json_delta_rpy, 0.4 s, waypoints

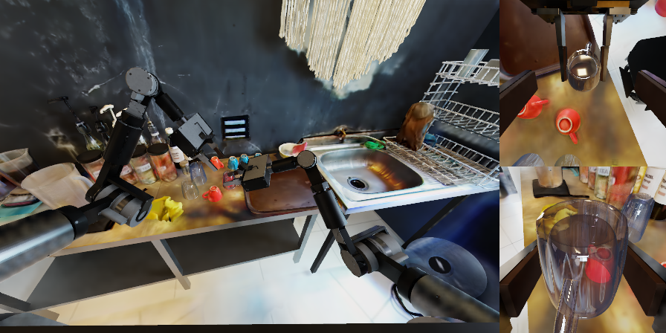R 612 78 162, 16 89 -43, 98 -18 0, 47. L 616 113 244, -10 -56 -82, -98 18 0, 74. Base. Head 0 38. Camera 129 0 595, 79 0 -61, -1 -100 0

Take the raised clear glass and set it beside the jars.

{"right": {"position": {"x": -1.3, "y": 2.3, "z": 0.5}, "grip": 0.05}, "left": {"position": {"x": 0.4, "y": 1.0, "z": 0.4}, "rotation": {"roll": 0.0, "pitch": 0.0, "yaw": 0.6}}, "head": {"pan": 0.0, "tilt": -0.1}}
